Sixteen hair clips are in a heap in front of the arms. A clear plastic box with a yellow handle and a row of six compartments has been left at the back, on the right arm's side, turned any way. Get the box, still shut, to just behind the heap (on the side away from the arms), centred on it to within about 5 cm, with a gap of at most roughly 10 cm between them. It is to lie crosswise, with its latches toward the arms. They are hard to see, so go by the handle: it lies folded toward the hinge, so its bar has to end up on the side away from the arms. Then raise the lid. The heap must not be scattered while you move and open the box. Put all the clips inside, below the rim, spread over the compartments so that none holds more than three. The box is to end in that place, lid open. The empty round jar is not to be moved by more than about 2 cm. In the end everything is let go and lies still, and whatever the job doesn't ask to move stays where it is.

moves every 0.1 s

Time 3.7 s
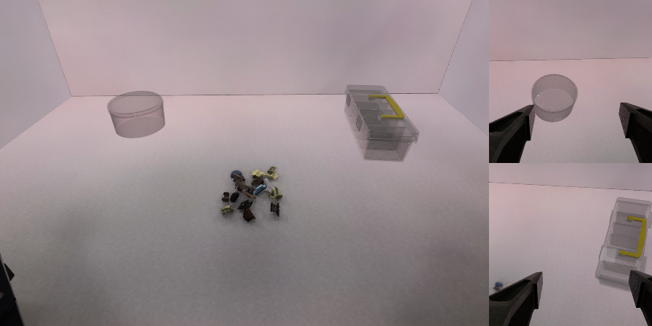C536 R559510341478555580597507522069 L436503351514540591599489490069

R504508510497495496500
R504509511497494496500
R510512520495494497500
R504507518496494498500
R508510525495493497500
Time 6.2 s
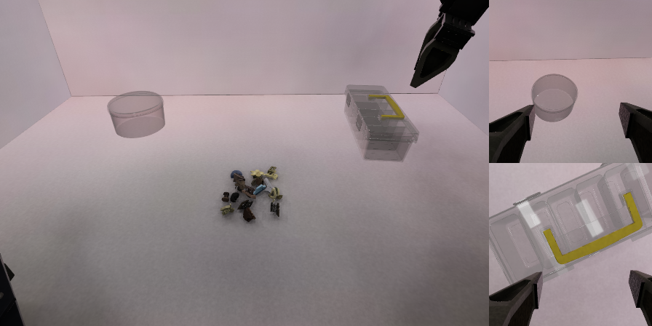C536 R581550388480596521546490588069 L436503351514540591599489490069

R506507526497488492500
R506509530496486491500
R505506524496488493500
R504505524497488493500
R505504526497488492500
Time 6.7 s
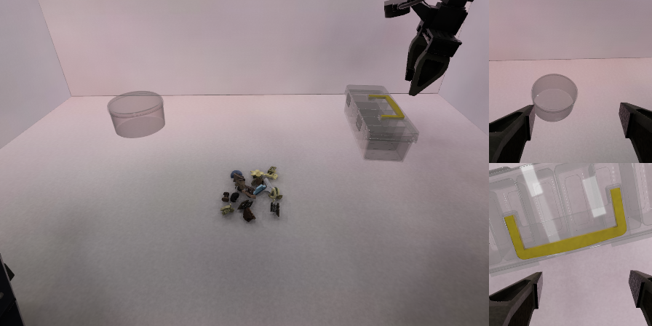C536 R586558397489599509530495595069 L436503351514540591599489490069

R504504525497488492500
R501497518499491495500
R500495516500493496500
R501493516500493497500
R500494516500493497500
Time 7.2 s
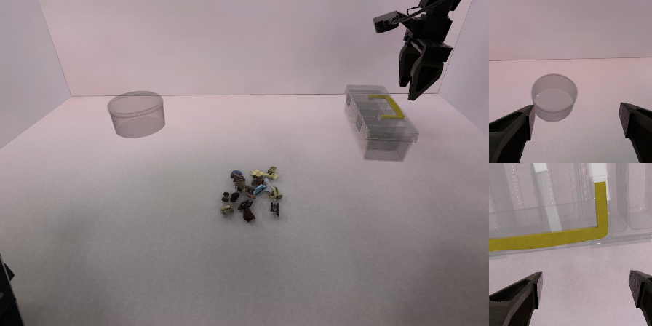C536 R589563404496600502519499598069 L436503351514540591599489490069

R499492515501494497500
R497491513501495497500
R498490512501495497500
R497490512501495498500
R498489512502495498500
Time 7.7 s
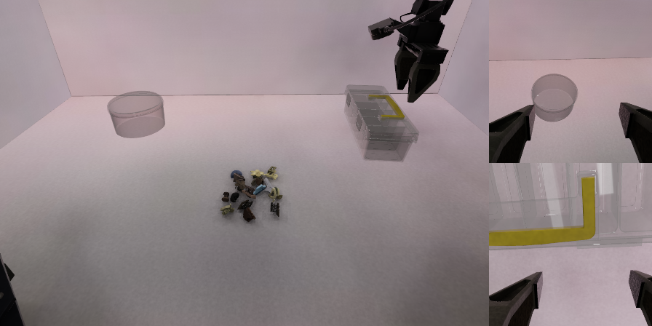C536 R591566407500600498513502599069 L436503351514540591599489490069

R498488511502496498500
R497486509502497499500
R496485506502498499500
R495484506503498500500
R495485506504498500500
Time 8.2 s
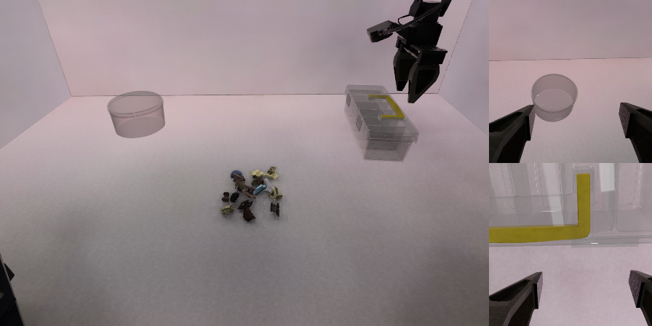C536 R592567408501600497512503599069 L436503351514540591599489490069

R494484505503498500500
R494484505503498500500
R496484505503499500500
R497486505503499500500
R500488504
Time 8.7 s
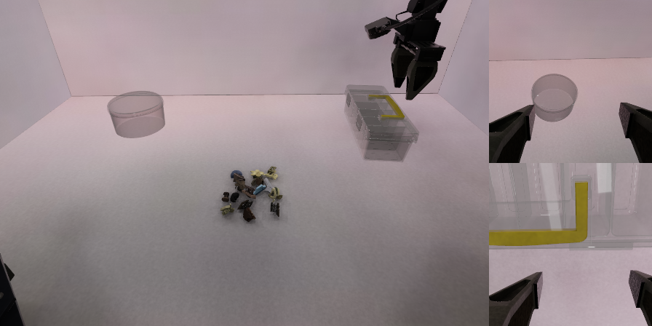C536 R590565409502600499510501599069 L436503351514540591599489490069

R501492503
R501496502
R501498501
hold
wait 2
R500513498
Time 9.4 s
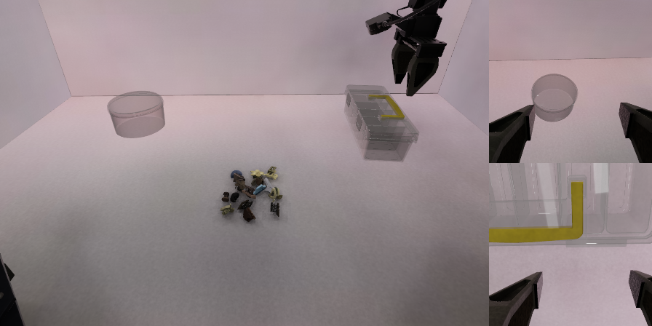C536 R590563410501600500510500600069 L436503351514540591599489490069

R501526496
R498531494
R493531494
R486527495496498500500
R479522496496494500500
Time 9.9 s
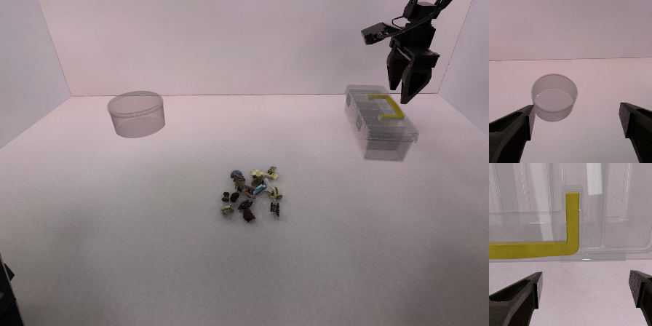C536 R588568411502600503508497600069 L436503351514540591599489490069

R473517500497489500500
R470515503497486500500
R464514504497482500500
R460516502497479500500
R455515499497477500500
